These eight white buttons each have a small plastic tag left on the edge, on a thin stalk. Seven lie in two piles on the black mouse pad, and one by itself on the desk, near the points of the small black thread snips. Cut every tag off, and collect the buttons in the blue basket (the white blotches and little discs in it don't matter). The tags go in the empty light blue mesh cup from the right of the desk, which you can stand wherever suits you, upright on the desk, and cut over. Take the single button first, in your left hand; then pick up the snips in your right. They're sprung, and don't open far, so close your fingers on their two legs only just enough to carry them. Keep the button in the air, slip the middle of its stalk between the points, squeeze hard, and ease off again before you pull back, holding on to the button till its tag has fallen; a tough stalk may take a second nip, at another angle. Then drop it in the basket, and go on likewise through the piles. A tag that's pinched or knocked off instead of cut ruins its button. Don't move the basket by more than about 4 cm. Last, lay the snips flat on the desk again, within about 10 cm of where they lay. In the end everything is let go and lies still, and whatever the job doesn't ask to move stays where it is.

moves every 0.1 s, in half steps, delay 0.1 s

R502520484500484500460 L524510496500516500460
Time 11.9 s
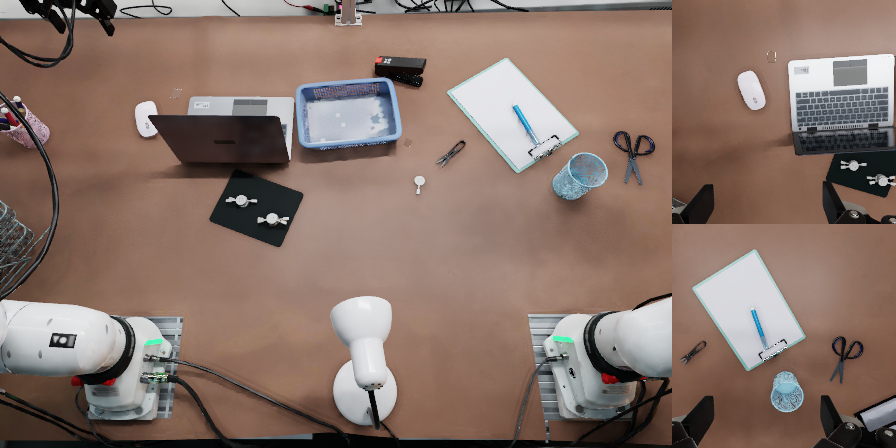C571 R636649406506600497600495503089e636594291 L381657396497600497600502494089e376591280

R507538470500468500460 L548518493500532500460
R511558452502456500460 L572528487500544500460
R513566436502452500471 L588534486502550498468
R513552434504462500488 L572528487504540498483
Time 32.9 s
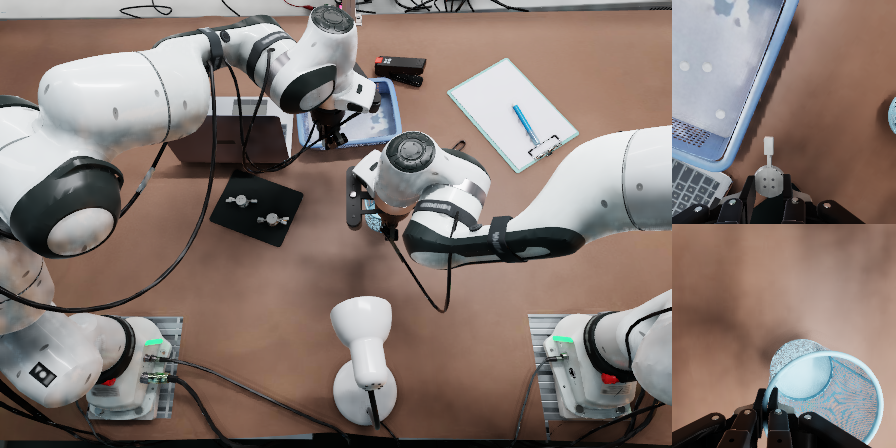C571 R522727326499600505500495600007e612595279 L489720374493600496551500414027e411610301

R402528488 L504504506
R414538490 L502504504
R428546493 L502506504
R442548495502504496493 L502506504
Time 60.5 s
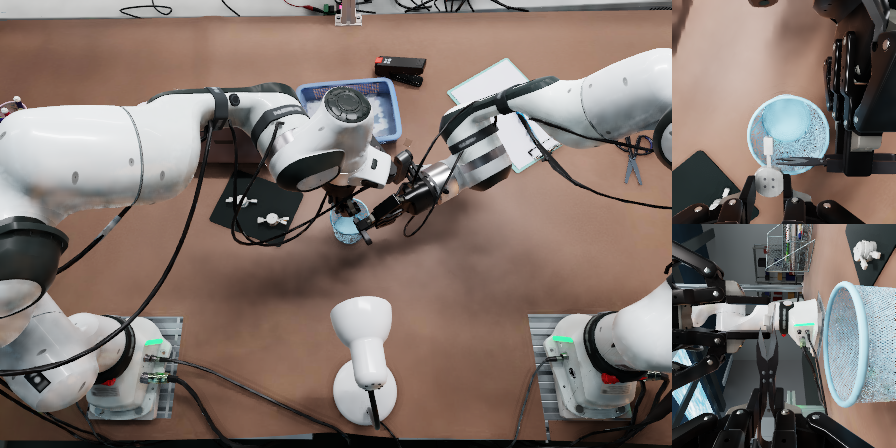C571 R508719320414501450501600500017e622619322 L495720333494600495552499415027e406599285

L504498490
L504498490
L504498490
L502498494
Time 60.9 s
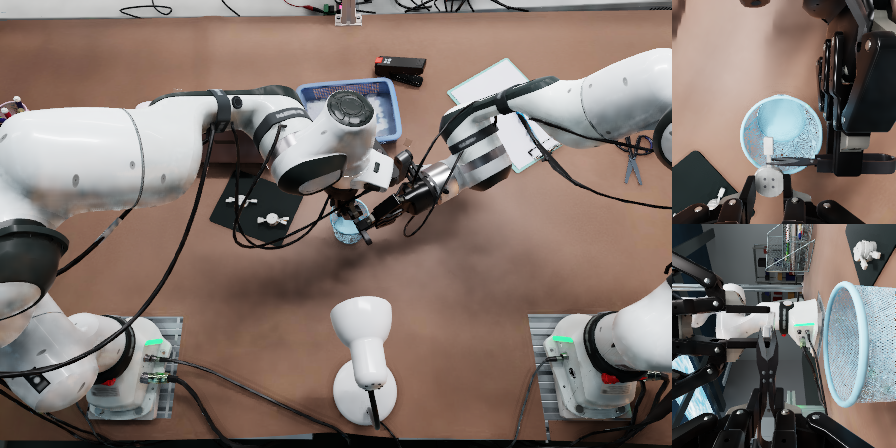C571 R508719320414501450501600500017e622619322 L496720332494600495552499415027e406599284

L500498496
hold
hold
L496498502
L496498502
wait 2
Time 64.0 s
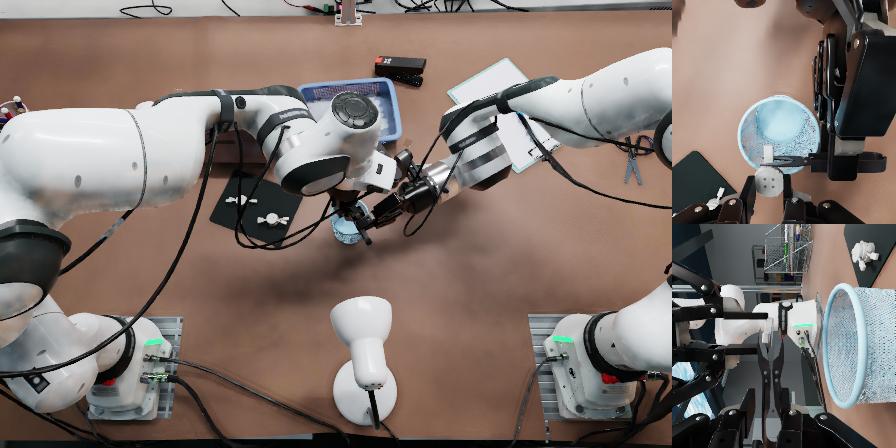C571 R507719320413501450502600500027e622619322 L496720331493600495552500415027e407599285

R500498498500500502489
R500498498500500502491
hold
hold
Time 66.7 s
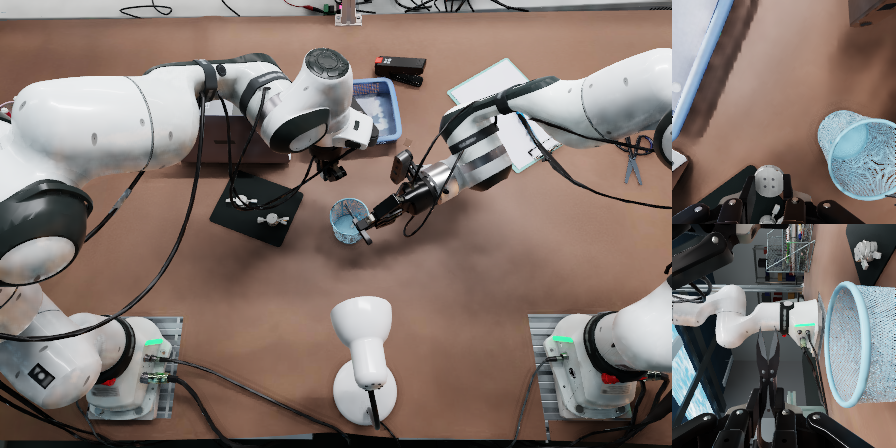C571 R507719320413501450501600500017e622619322 L487724357494600496554500416027e407603294

L500524592502506498490
L498520584500506498490
L498522588500508498490
L496524592500508498490
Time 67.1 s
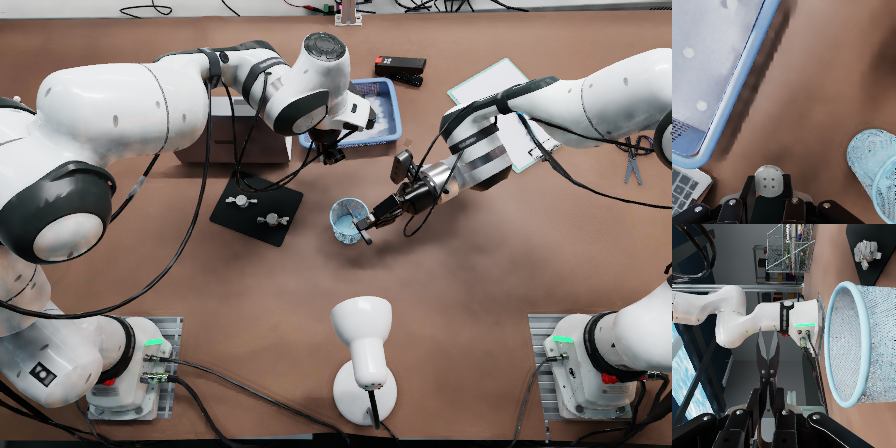C571 R507719320413501450501600500017e622619322 L487728369496600497554500416027e410608300

L496520584500506498490
L494520586500506498490
L494520590500506498490
L494518582500506500490
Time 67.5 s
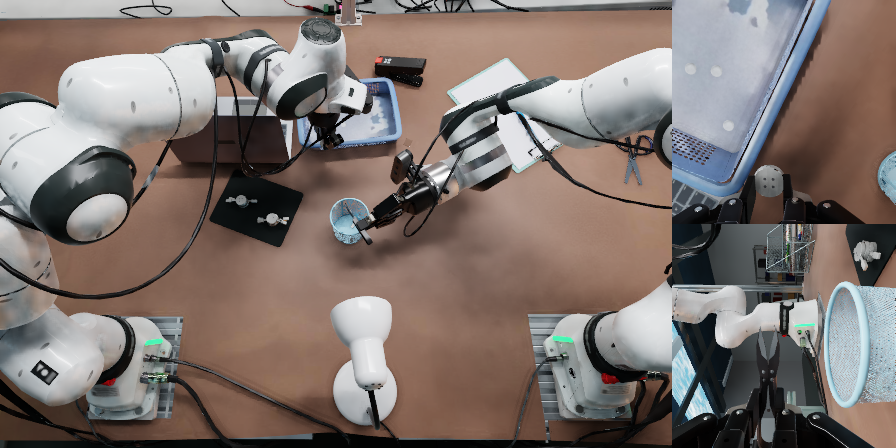C571 R508719320413501450501600500017e622619322 L487732381497600498554500416027e412614307

L494522584500506500490
L494526586498506500490
L495524578498506500490
L495534574498506500490
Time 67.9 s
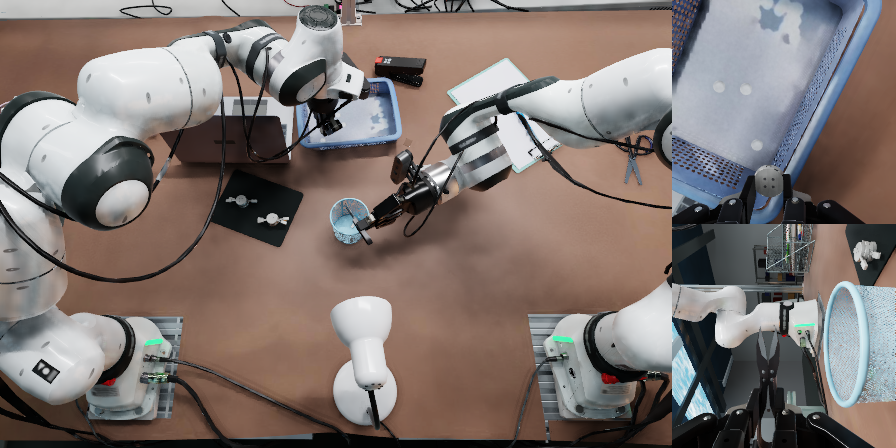C571 R508719320413501450501600500017e622619322 L486736393498600499554500416027e414621313

L495540566500506500490
L497532548500506500490
L497534538500506500490
L497532530500508498490
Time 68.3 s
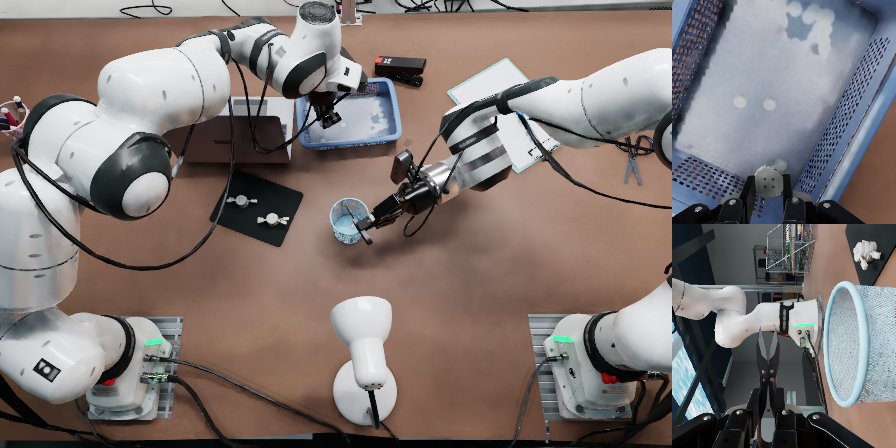C571 R508719320413501450501600500017e622619322 L486742401499600499554500416027e415629318

L495530528500508498490
L496522524500506498490
L498518522502506498490
L500514520502506496490
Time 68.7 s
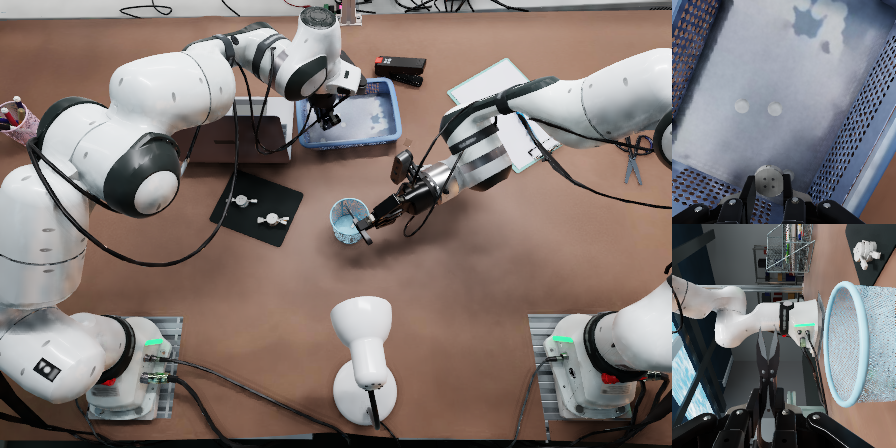C571 R508719320413501450501600500017e622619322 L485747403498600498554499416027e416634320

L500514518502506496490
L498514518502506496490
L498514518502506496490
L498514518502506496490
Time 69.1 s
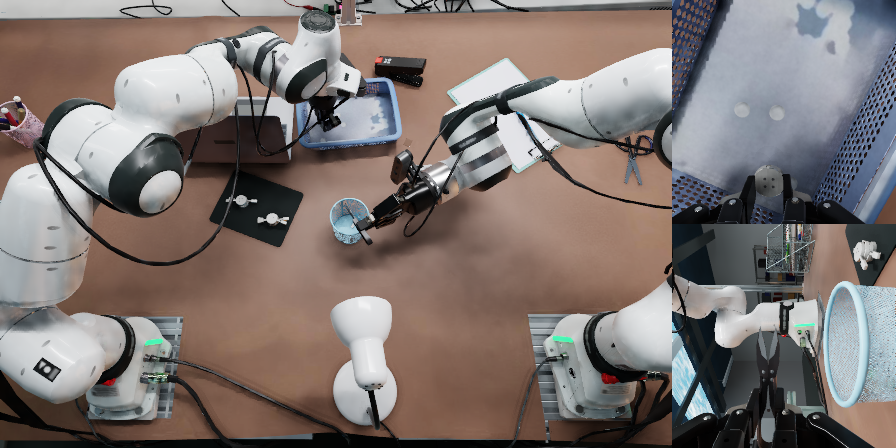C571 R508719320413501450501600500017e622619322 L486750404499600498554499416027e417635321

L498510516502506498490
L498504516502506498490
L498498516502506498490
L498496514502506498490
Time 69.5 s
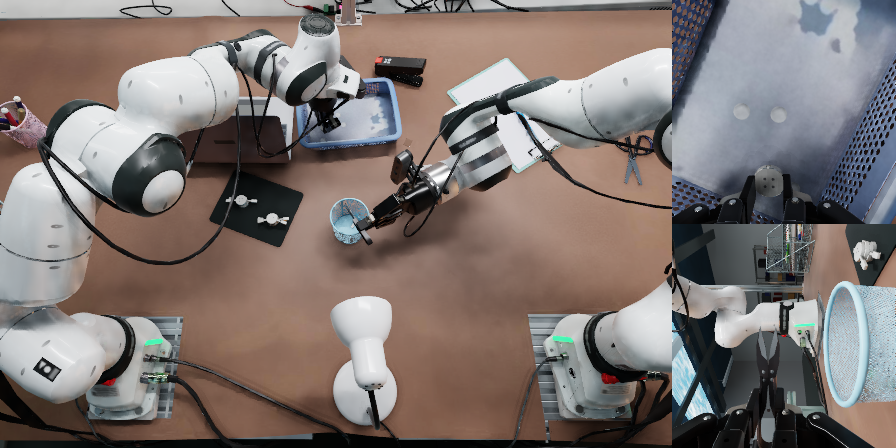C571 R508719320413501450501600500017e622619322 L486753404499600498554499416027e417637321

L498494514502506498490
L498494514502506498490
L498496512
L498498508
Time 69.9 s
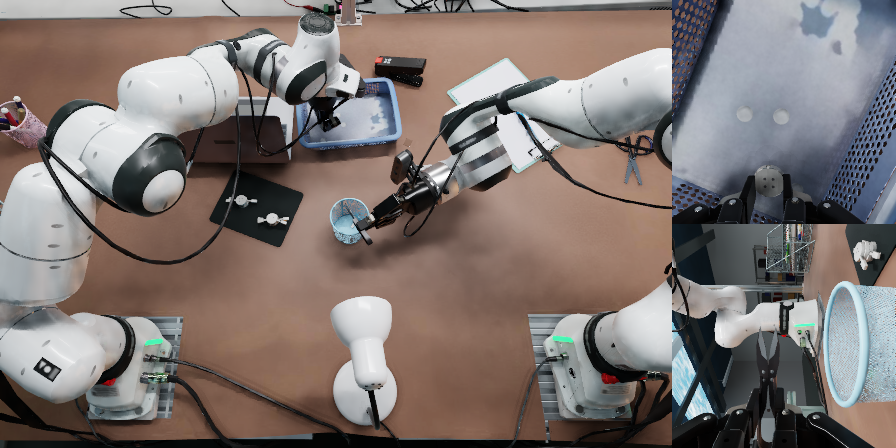C571 R508719320413501450501600500017e622619322 L485752406499600499553500415027e417637322

hold
hold
L504502496
L504500496
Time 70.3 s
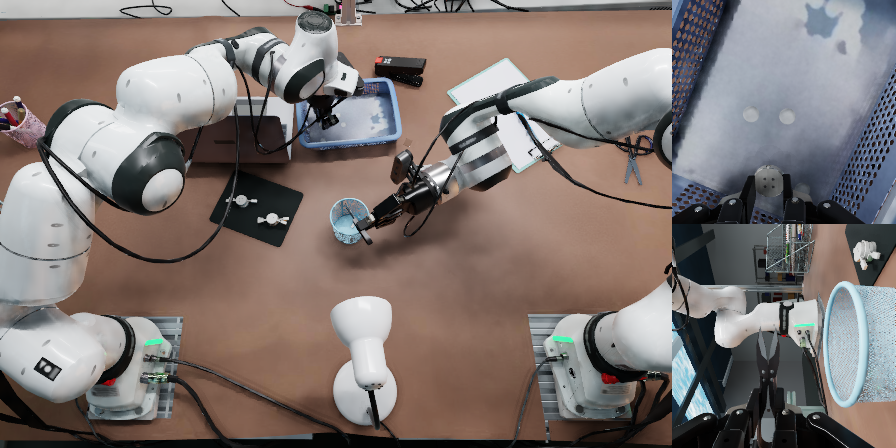C571 R508719320413501450501600500017e622619322 L485752407500600500552500414027e416637322

L504500496
hold
hold
hold
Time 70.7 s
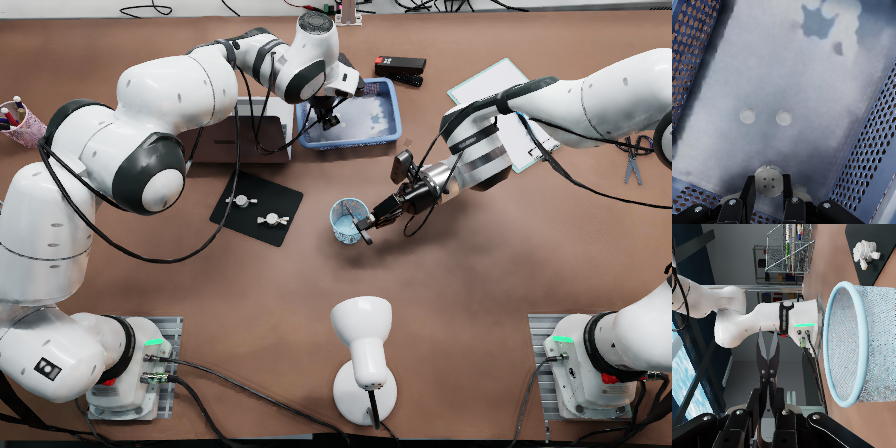C571 R508719320413501450501600500017e622619322 L485752406500600500551500414027e416637322

hold
L498496500500508500516
L498492500500514500516
L500490500500522500516
L500488498500524500512
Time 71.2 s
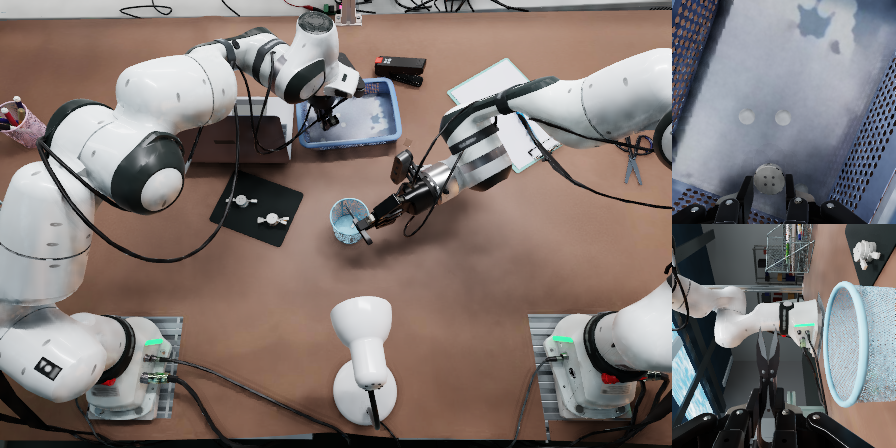C571 R508719320413501450501600500017e622619322 L485752407500600500548500412036e416637322

L496478494498526500500
L494468490498526500500
L486440476498526502500
L479414462498528502500
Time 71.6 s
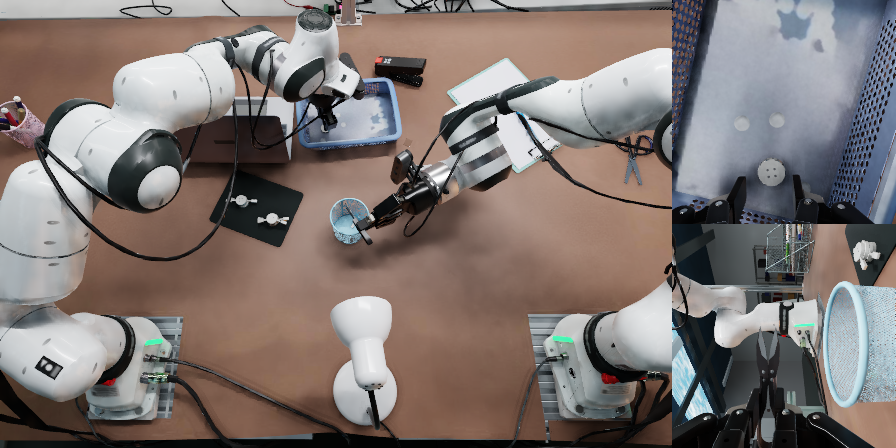C571 R508719320413501450501600500017e622619322 L486750407501600500536500407042e415636322

L471414429498526504500
L462428401498524506500
L458450395496520506500
L454470385498520506500
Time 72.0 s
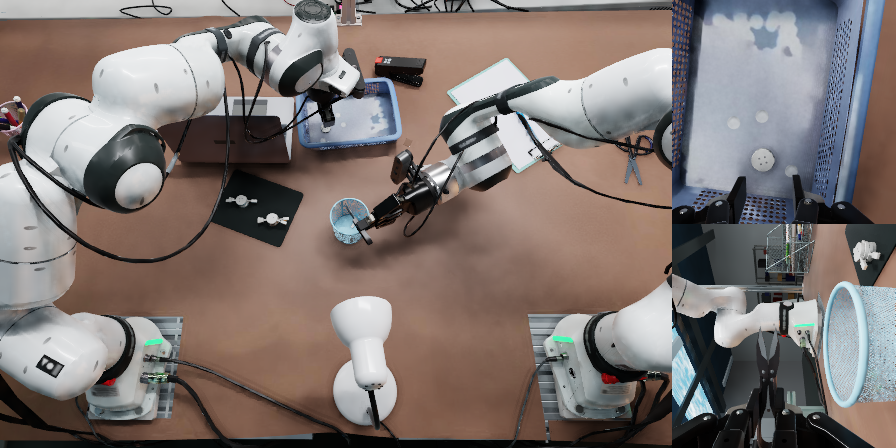C571 R508719320413501450501600500017e622619322 L487741402502600500524500403042e412629319

L454482385498520504500
L456488395500518504500
L454488391500518504500
L454484391500518502500
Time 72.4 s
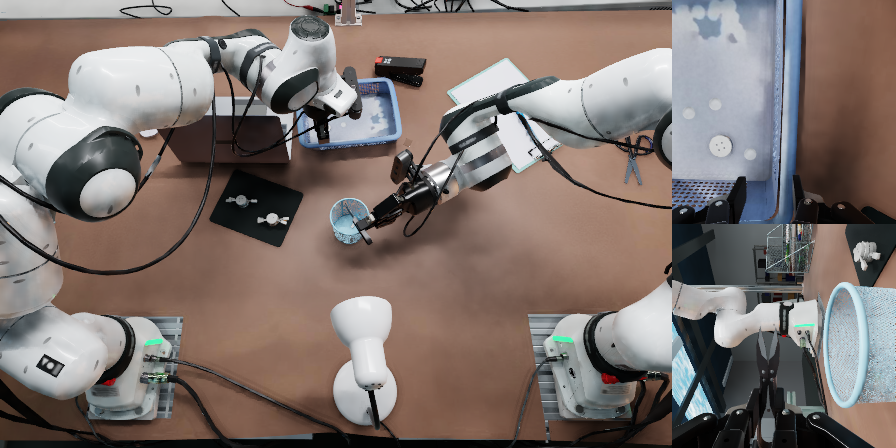C571 R508719320413501450501600500017e622619322 L485739389501600499515499401042e409619313

L454484399500518502500
L452482397500518502500
L448482395502518502500
L450484403502516502500
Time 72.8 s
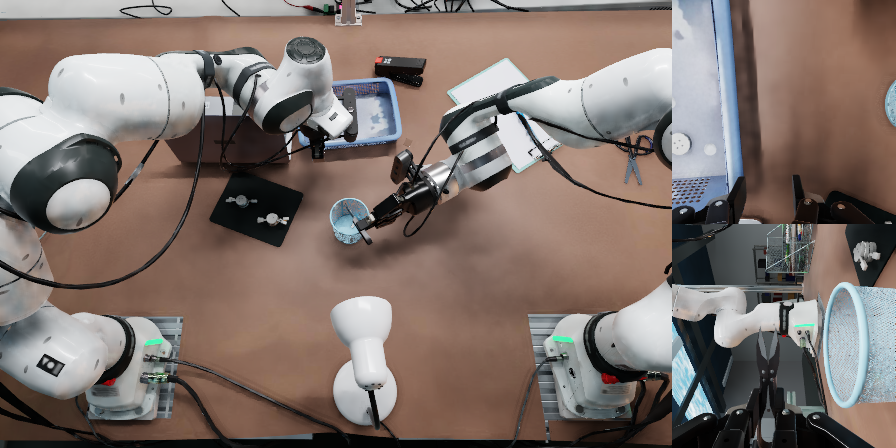C571 R508719320413501450501600500017e622619322 L483739376501600499505499400042e406612308

L442484401502516502500
L434486399502518502500
L434486409502516502500
L420488413502516502500
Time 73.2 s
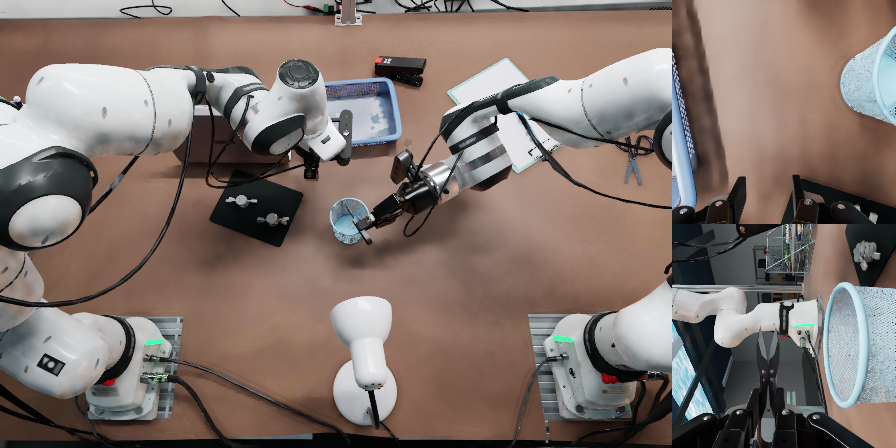C571 R508719320413501450501600500017e622619322 L480738364501600499496499400042e403606301

L412490414500516502500
L411492424500514502500
L403494426500514502500
L399494428500514500500
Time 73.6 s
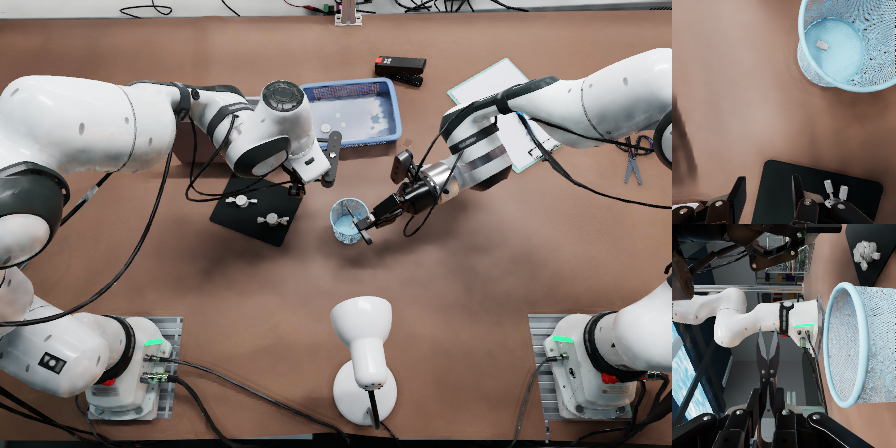C571 R508719320413501450501600500017e622619322 L472739354500600499486499401042e399601295

L403494434500512500500
L401500436500512500500
L407506440500514500500
L417508444500512498500
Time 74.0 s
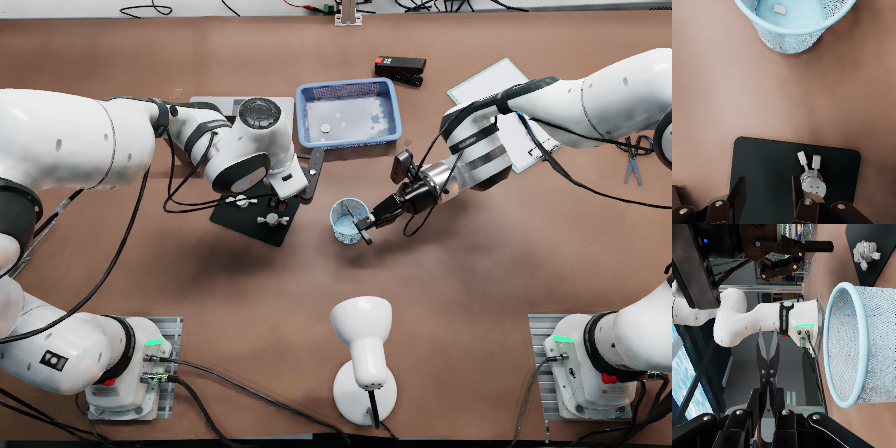C571 R508719320413501450501600500017e622619322 L462740348499600499476499403042e396597289

L431516455
L445518463
L455520471
L462512477
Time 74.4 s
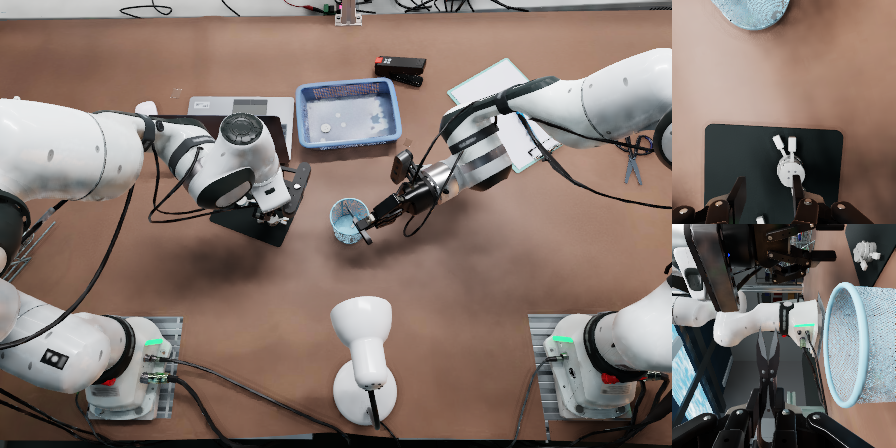C571 R508719320413501450501600500017e622619322 L456744343500600499471500404042e394595287

L468512483
L470514487
L472518489
L472522489
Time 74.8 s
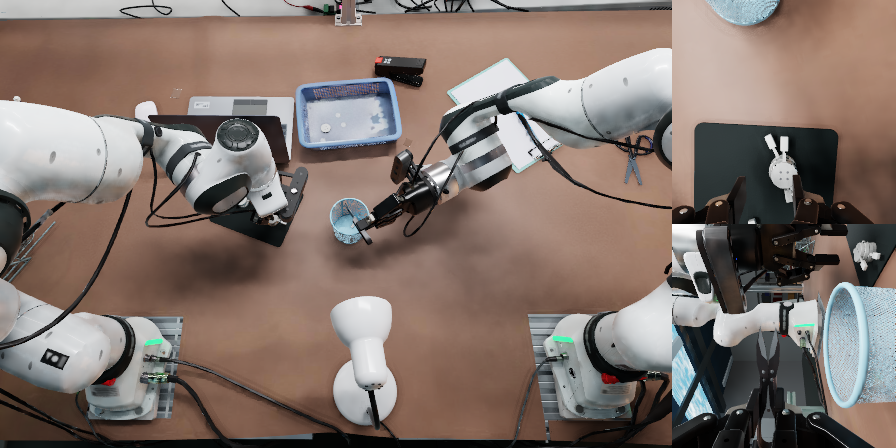C571 R508719320413501450501600500017e622619322 L454745341501600500471500404042e394595287

L472526491
L474528494
L474524494500494502500
L476518494500494502500
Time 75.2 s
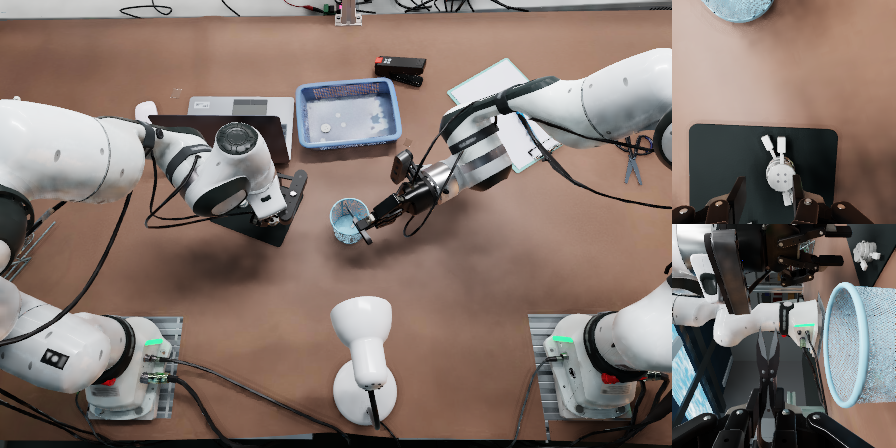C571 R508719320413501450501600500017e622619322 L454747341501600500470500405042e394596288

L476512494500494502500
L478508494500492502500
L478508496500492502500
L478508496500492502500
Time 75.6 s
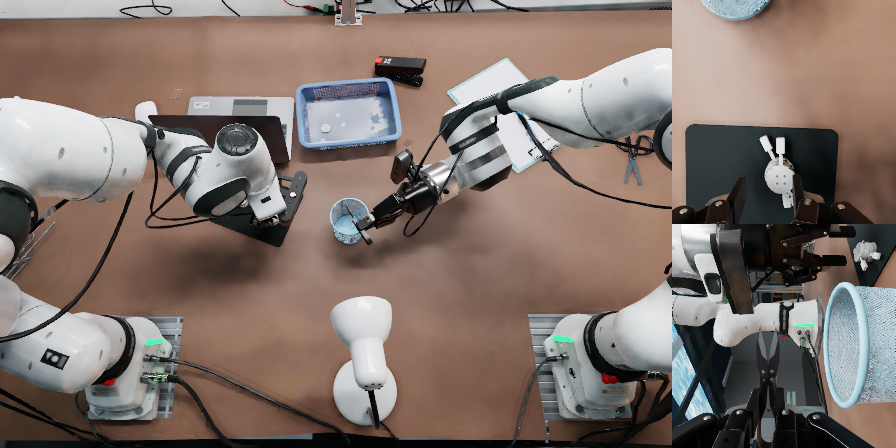C571 R507719320413501450501600500017e622619322 L454749341501600499469500405042e394596289

L480506494500494502500
L486504494
L494500494
L498498496
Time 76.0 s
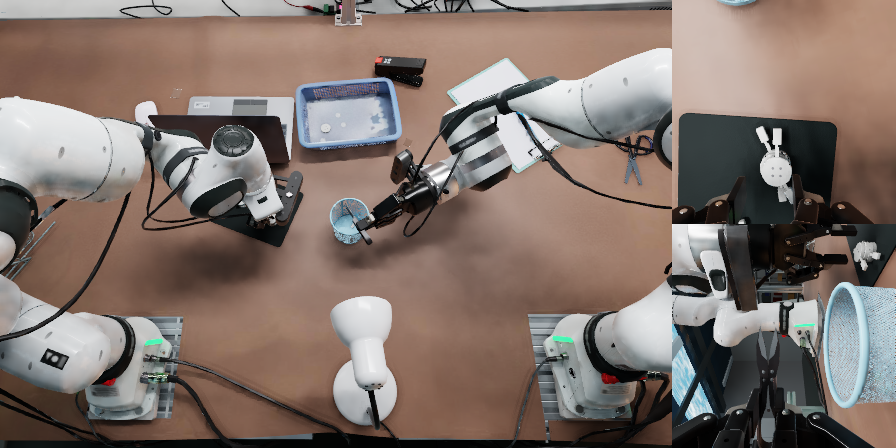C571 R507719320413501450501600500017e622619322 L451750341500600499472499404042e394596289

L500496498
L500494500
L498494502
L498494502
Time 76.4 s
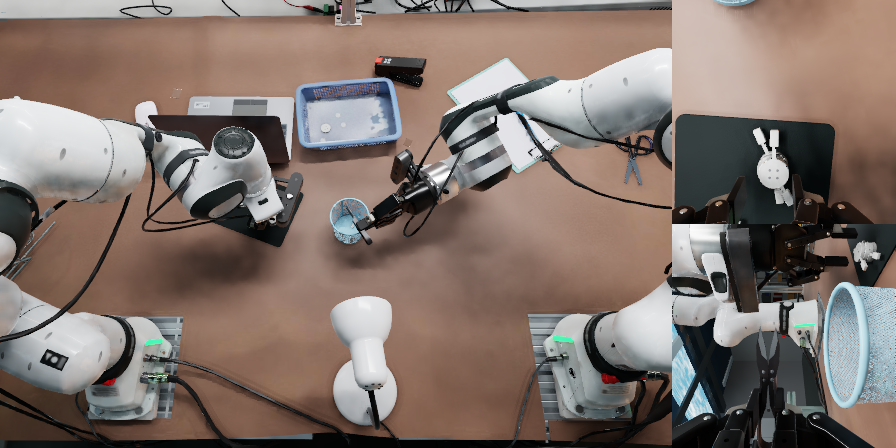C571 R507719320413501450501600500017e622619322 L451750340500600499472499404042e394596289

L498494502
L498494502
L498494502
L498496502
L498496500
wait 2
L496500498
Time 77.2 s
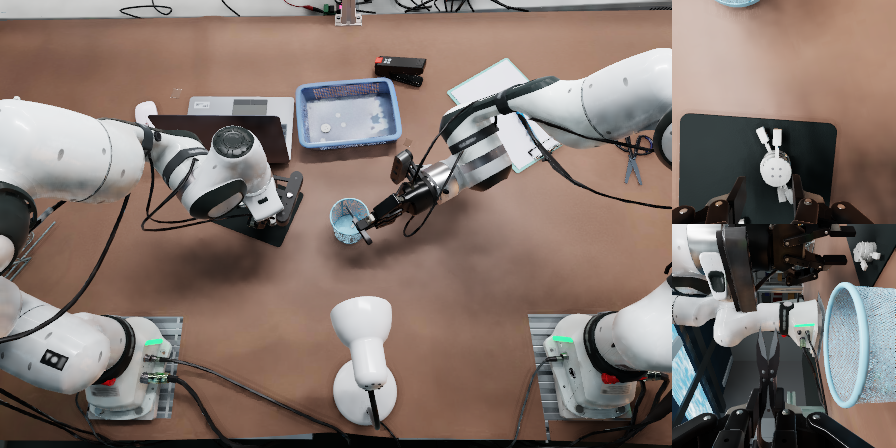C571 R507719320413501450501600500017e622619322 L451749340500600500472500404042e394596289

L496502498
L498500498
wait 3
L502506496500502500500
L506510492500506500500
L508514490500508500500
L510514490500506500500
L512518492
L512524496
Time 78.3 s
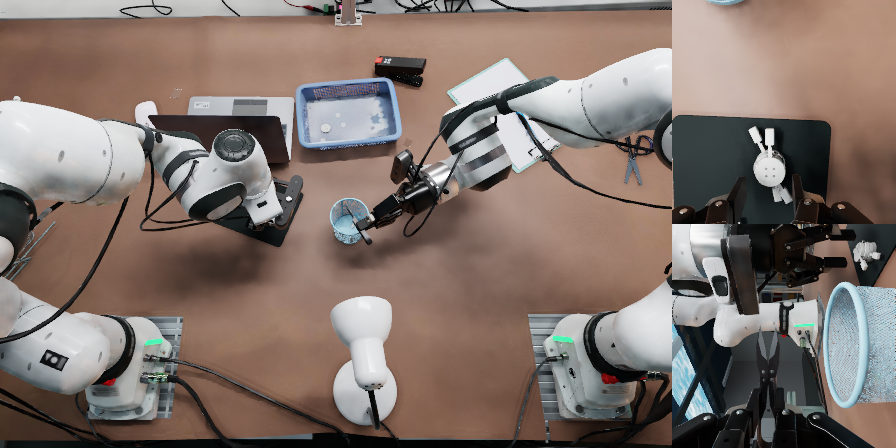C571 R507719320413501450501600500017e622619322 L451750339499600500469500405042e394596288

L512524498
L512524500
L514522500
L514522500
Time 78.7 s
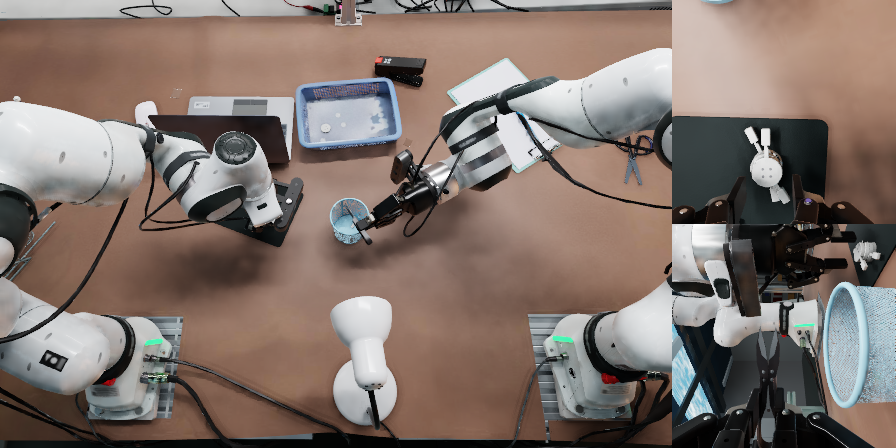C571 R507719320413501450501600500017e622619322 L450750339498600500468500405042e395596289

L514522500
L514520500
L510516502
L508508504
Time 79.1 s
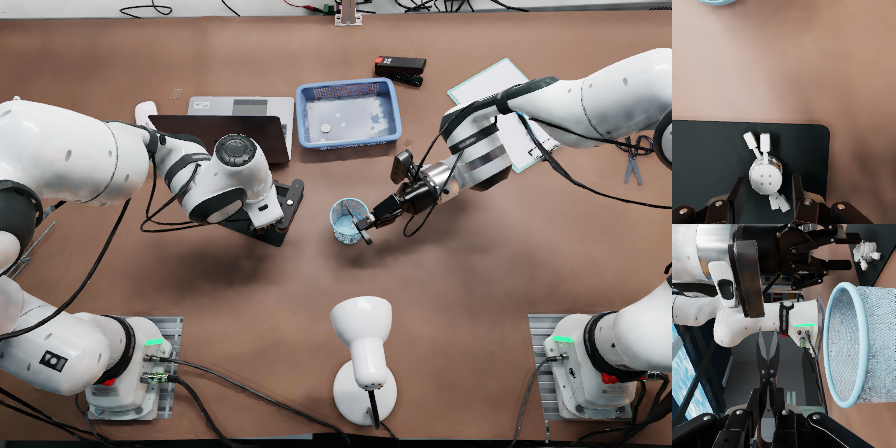C571 R507719320413501450501600500017e622619322 L451752338500600500469500405042e395597290

L508502506
L506496508
L504496504
L500496502
